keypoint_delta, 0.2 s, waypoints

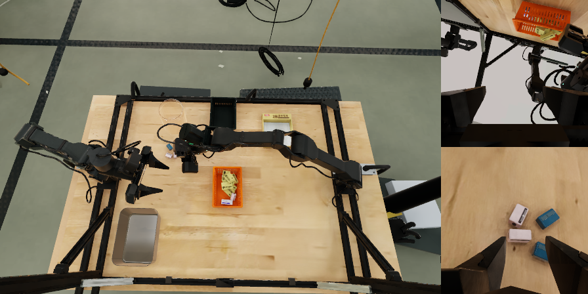R -157 952 396, -68 73 12, -5 -20 98, 32. L -181 808 242, 96 21 -17, 12 25 96, 80. Camera 1009, 0 92 40, 100 0 0

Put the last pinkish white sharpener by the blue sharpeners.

R502488499497498506498499497 L500500500500500500500500500
